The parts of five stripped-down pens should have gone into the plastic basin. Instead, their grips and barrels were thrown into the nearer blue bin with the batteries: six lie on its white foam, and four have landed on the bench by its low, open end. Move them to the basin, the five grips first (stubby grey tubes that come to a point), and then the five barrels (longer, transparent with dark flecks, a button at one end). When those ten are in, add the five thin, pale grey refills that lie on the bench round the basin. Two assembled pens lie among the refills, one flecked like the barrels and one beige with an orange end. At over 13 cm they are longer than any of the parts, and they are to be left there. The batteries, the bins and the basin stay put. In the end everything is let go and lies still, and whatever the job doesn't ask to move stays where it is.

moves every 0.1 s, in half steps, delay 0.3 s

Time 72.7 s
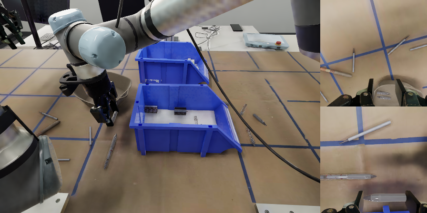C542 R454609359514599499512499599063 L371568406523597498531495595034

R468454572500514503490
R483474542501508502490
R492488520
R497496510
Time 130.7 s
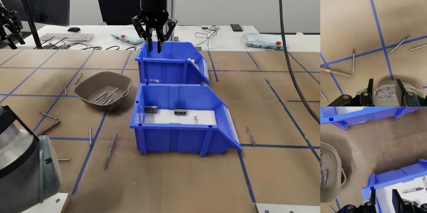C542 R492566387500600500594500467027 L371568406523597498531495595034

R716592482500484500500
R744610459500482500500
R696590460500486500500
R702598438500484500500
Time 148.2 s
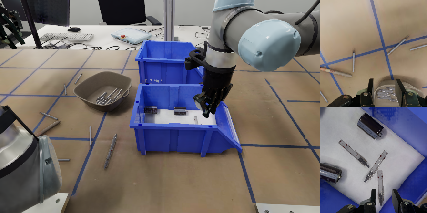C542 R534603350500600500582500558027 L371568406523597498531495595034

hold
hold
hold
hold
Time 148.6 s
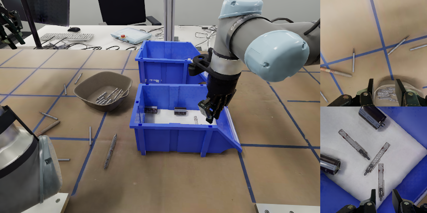C542 R535605348500600500580500560027 L371568406523597498531495595034

hold
R500510500
R500520500
R500530500
R500538500
R500540500
R502542499
R502542499
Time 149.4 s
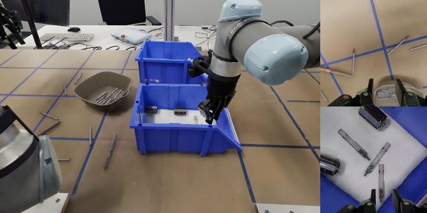C542 R535607348500600500580500560027 L371568406523597498531495595034

R502544499
R502544499
R500544500
R500542500
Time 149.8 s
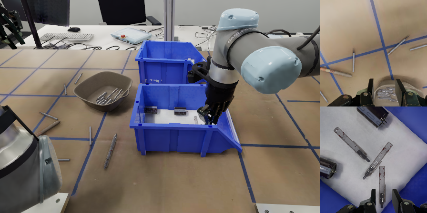C542 R535612348500600500580500560027 L371568406523597498531495595034

R500540500
R502534499
R502524499
R502516499
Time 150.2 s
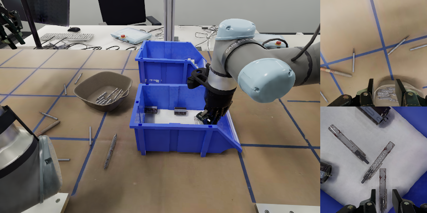C542 R535617348500600500580500560027 L371568406523597498531495595034

R502508499499498498473
R500504500499498498473
R500502500499498498473
hold
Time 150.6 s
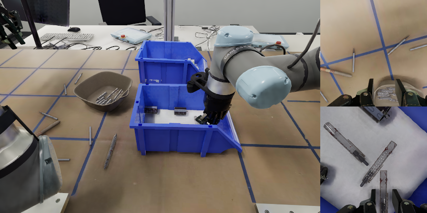C542 R535620348500600500580500560027 L371568406523597498531495595034

R497500500500500500484
R499498498500500500492
R500498500500500500492
R500498500500500500492
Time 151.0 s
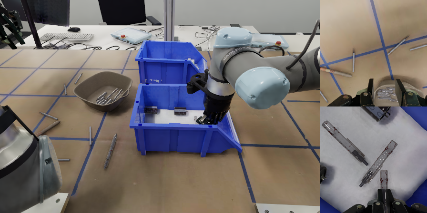C542 R535620348500600500580500560008 L371568406523597498531495595034

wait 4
R500490500
R500482500
R500474500
R500468500
R500464500500504500492
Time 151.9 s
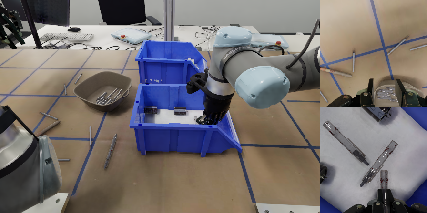C542 R535620348500600500580500561008 L371568406523597498531495595034

R500464500500510500491
R500464500500522500491
R500466500500532500491
R500474500500528500491
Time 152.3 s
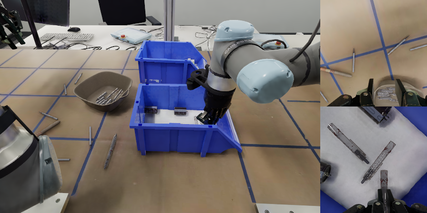C542 R535616348500600500580500560008 L371568406523597498531495595034

R500482500500522500491
R500490500500512500491
R500496500500506500491
hold
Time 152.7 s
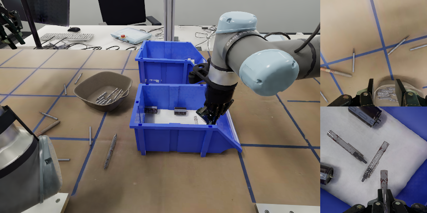C542 R535612348500600500586500552008 L371568406523597498531495595034

hold
hold
R495494506500502500491
R480474527500506500491
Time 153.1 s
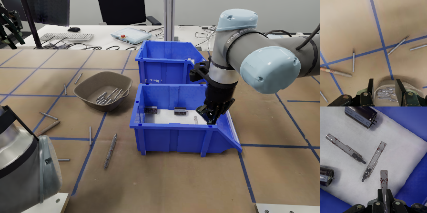C542 R535611348500600500588500548008 L371568406523597498531495595034

R457442553500514500492
R431406582500520500491
R403370605498528501492
R378338615498534501491
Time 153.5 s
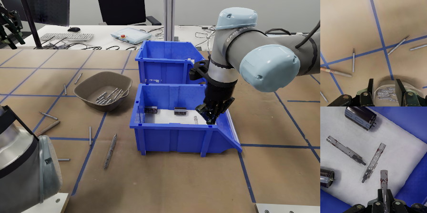C542 R534610349500600500588500547008 L371568406523597498531495595034

R359312612498538501491
R386350582500532500491
R382342568500532500492
R381342554500532500491
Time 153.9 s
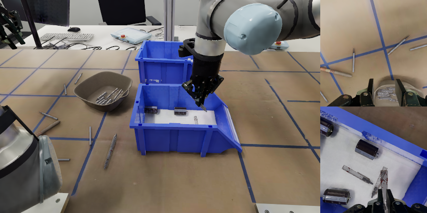C542 R524596361500600500593500537008 L371568406523597498531495595034

R381338544500532500492
R392350531500528500491
R415382519500522500492
R443420509500514500491
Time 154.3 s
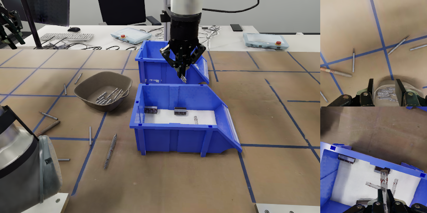C542 R510576370500600500597500524008 L371568406523597498531495595034

R466454505500508500491
R481478501
R491492501
R496498501
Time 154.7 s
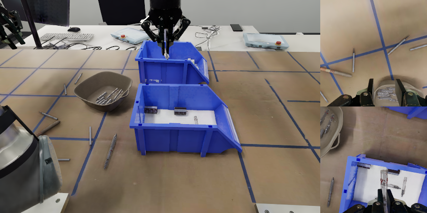C542 R499560373500600500599500514008 L371568406523597498531495595034

hold
hold
hold
hold
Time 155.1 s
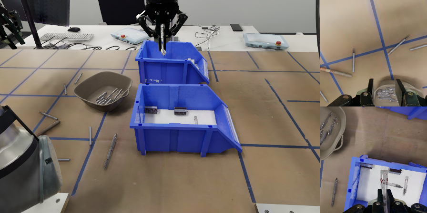C542 R497558373500600501599500513008 L371568406523597498531495595034

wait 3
R495504506500502500492
R477512526500508500491
R449526556500516500491
R417544590500526500492
R382570620500536500492
R351600642500544500492
R325632654500552500492
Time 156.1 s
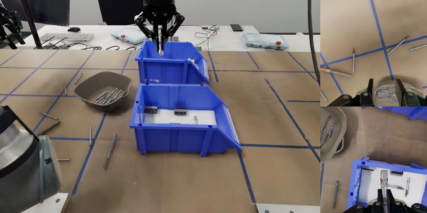C542 R494560376500600500600500510008 L371568406523597498531495595034

R359612619500542500492
R347638616500546500491
R338662610500548500491
R370634584500538500492
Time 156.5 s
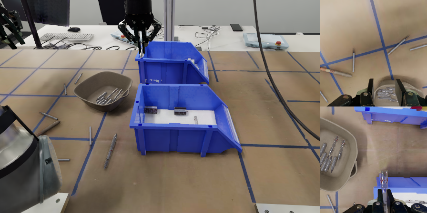C542 R478570392500600500600500493008 L371568406523597498531495595034

R359658582500542500492
R357676571500542500492
R354692564500544500492
R360696552500544500491
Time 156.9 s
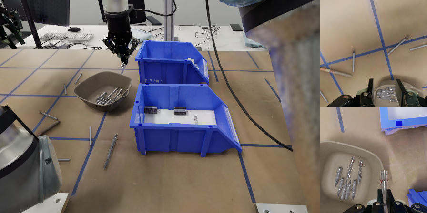C542 R460587405500600500597500475008 L371568406523597498531495595034

R381678537500538500492
R410638523500530500492
R442592512500520500491
R466554505500512500491
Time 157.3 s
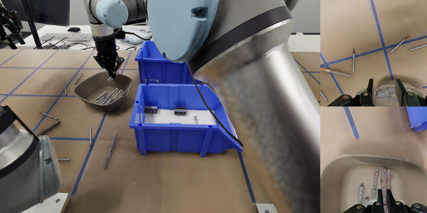C542 R444609413500600500591500458008 L371568406523597498531495595034

R482528503500506500492
R491514501
R496506501
hold
